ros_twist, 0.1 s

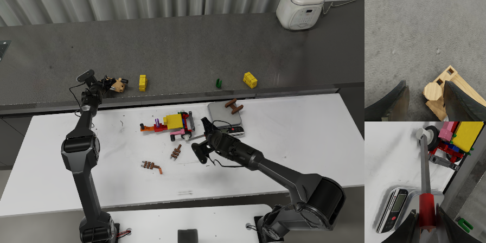R 316 -105 175, 63 7 -78, 64 51 57, 16. L 633 371 134, 82 13 -56, 33 -90 27, 35. Camera -98 10 933, 53 -1 -85, -5 -100 -2

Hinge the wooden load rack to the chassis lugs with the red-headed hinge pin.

right_twist: {linear: {x: 0.000, y: 0.000, z: 0.000}, angular: {x: 0.00, y: 0.00, z: 0.00}}
right_gripper: {position: 0.000}
left_twist: {linear: {x: 0.000, y: 0.000, z: 0.000}, angular: {x: 0.04, y: -0.02, z: 0.00}}
left_gripper: {position: 0.000}
